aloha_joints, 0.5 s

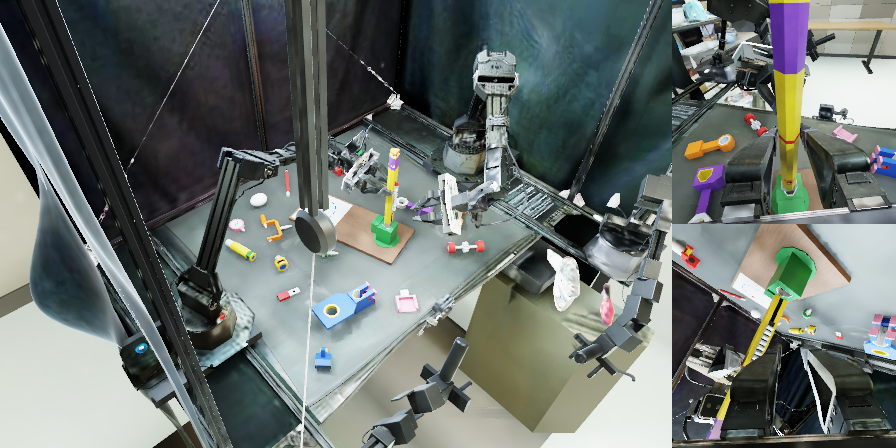R joints 42 19 8 -49 84 -92, -135 -82 155, 69 35 -63, -68 59 -42, 19. L joints 18 37 -12 98 -87 -65, -58 -65 195, -95 -29 -15, -29 96 1, 21. Camera -682 661 1017, 54 -46 -71, -66 -75 0
[0.312, 0.637, -0.205, 1.715, -1.522, -1.132, 0.35, 0.737, 0.332, 0.142, -0.854, 1.473, -1.598, 0.31]

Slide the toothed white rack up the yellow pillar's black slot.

[0.314, 0.657, -0.201, 1.716, -1.521, -1.122, 0.00, 0.737, 0.332, 0.142, -0.854, 1.473, -1.598, 0.31]
